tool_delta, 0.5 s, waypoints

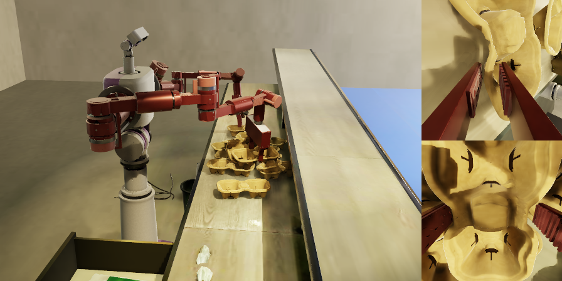R 206 759 1913, -1 97 22, 36 21 -91, 86. L 169 808 2465, 5 78 -63, -24 -60 -76, 17. Camera 851, 0 34 94, 100 0 0

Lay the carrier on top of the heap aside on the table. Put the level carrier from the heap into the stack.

R500498500500500500490 L504518456500500500499
